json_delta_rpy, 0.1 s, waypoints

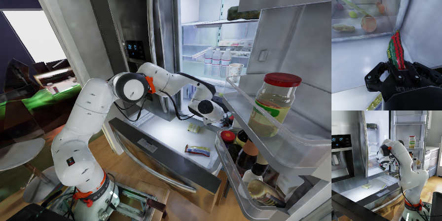R 590 -566 281, 62 -39 -68, -51 -86 3, 37. Camera -153 -471 863, 75 34 -57, 35 -93 -9

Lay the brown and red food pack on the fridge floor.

{"arm": {"position": {"x": -0.6, "y": -1.3, "z": 0.7}, "rotation": {"roll": -0.4, "pitch": 0.2, "yaw": 0.0}, "grip": 0.01}}
